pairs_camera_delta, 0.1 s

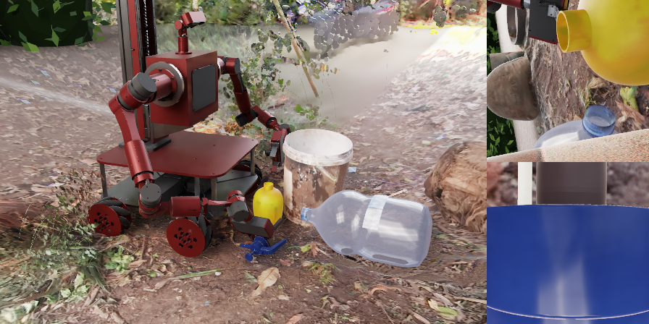R 75 317 1823, 36 65 66, 83 9 -54, 70. L 140 4 2108, -24 63 -74, 10 78 62, 83. Camera 977, 0 -94 -34

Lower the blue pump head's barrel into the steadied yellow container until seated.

R: position x=+3 y=-45 z=-12 rotation rx=+7.0 ry=+1.1 rz=+7.5 grip=-41 | L: position x=+0 y=+0 z=+0 grip=-1
